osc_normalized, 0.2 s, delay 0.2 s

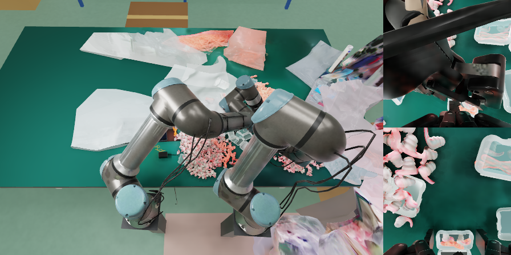R 495 -363 14, 42 -2 -91, 3 100 0, 63. L 510 -359 43, -13 -56 -82, -5 83 -55, 0. Camera -154 31 1078, 49 1 -87, 5 -100 2

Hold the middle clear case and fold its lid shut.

[0.000, 0.000, 0.000, 0.000, 0.000, 0.000, -0.43, 0.005, 0.000, -0.014, 0.000, 0.000, 0.000, 1.00]
